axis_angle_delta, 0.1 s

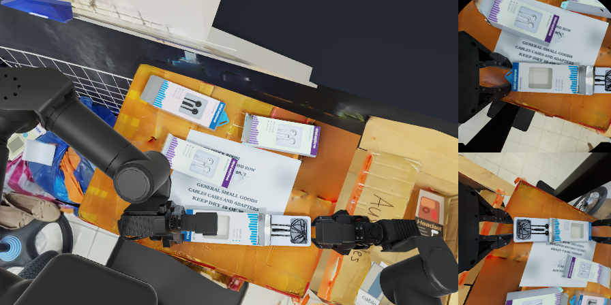R 356 -312 22, -17 35 -92, 91 42 -1, 29. L 216 1 17, 6 -12 -99, -90 -43 0, 44. Camera 246 -118 1001, 19 9 -98, 44 -90 0

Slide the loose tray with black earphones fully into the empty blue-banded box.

right position: -1.2 2.7 0.0; rotation: 0.94 0.33 -0.02 4.0; gripper: 2.8
left position: 0.0 0.0 0.0; rotation: 0.20 0.35 -0.92 0.1; gripper: 4.5
